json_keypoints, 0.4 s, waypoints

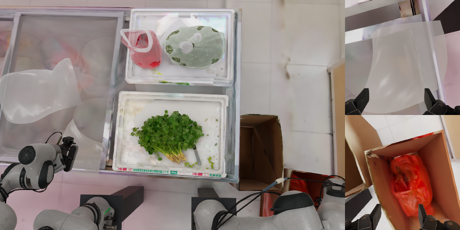R 65 -855 16, 0 1 -100, -40 -92 0, 62. L 305 415 124, 5 -1 -100, -96 29 -5, 89. Camera 288 -206 1403, 16 8 -98, 1 -100 -8
{"right": {"points": [64.6, -855.3, 136.1, 80.7, -816.9, 16.3, 48.3, -892.3, 15.9]}, "left": {"points": [298.9, 416.6, 243.7, 252.9, 430.8, 121.0, 357.4, 399.5, 126.8]}}

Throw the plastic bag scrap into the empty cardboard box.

{"right": {"points": [64.8, -855.5, 136.2, 81.1, -816.6, 16.5, 48.5, -892.6, 16.0]}, "left": {"points": [295.6, 417.9, 175.7, 257.8, 429.2, 53.4, 345.6, 403.0, 58.3]}}
